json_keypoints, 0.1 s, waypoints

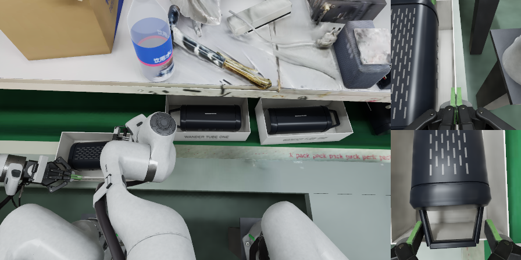R 294 182 102, 2 38 -92, 100 -1 2, 91. L 200 405 91, 0 -78 -63, -100 0 0, 3. Camera 62 -34 945, 37 1 -93, 3 -100 0
{"right": {"points": [291.5, 136.5, 213.1, 238.5, 182.7, 101.1, 349.3, 181.8, 103.2]}, "left": {"points": [199.8, 498.6, 165.9, 188.1, 405.2, 90.6, 211.4, 405.1, 90.8]}}

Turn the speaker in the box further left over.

{"right": {"points": [290.6, 108.6, 195.8, 235.7, 187.6, 105.2, 346.5, 188.0, 106.1]}, "left": {"points": [201.0, 498.1, 166.5, 189.8, 405.2, 90.8, 209.8, 405.0, 90.7]}}
